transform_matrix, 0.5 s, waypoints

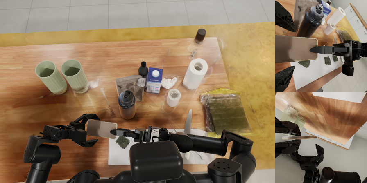R 285 159 201, 24 96 -15, -36 23 90, 10. L 296 214 204, 20 -68 -71, -90 16 -41, 95. Camera 8 52 1235, 43 -3 -90, -6 -100 0
right matrix: -0.902 -0.359 0.240 0.285 0.164 0.229 0.959 0.159 -0.400 0.905 -0.148 0.201; gripper: 0.010
left matrix: -0.389 -0.899 0.201 0.296 -0.717 0.159 -0.679 0.214 0.578 -0.408 -0.706 0.204; gripper: 0.095

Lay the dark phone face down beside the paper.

right matrix: -0.902 -0.359 0.239 0.285 0.163 0.229 0.960 0.159 -0.399 0.905 -0.148 0.201; gripper: 0.000
left matrix: -0.378 -0.904 0.200 0.300 -0.720 0.151 -0.677 0.212 0.582 -0.400 -0.708 0.190
